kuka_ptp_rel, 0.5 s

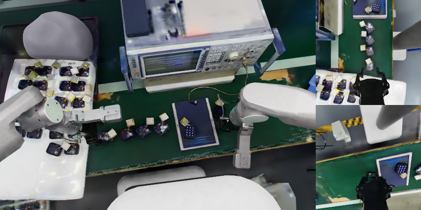R joints 80 64 -108 -119 -26 -18 66, 282 -236 43, 0 0 -100, 20 98 0, 27. L joints -94 67 115 -115 -36 35 -47, 325 188 76, 1 -34 -94, -100 -3 0, 50. Camera 117 28 861, 33 -5 -94, -15 -99 0

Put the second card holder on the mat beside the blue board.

R: PTP_REL {A1 -2.79, A2 -0.73, A3 -1.47, A4 3.63, A5 -3.11, A6 0.83, A7 -4.05}
R: GRIP(40.0)
L: GRIP(50.4)
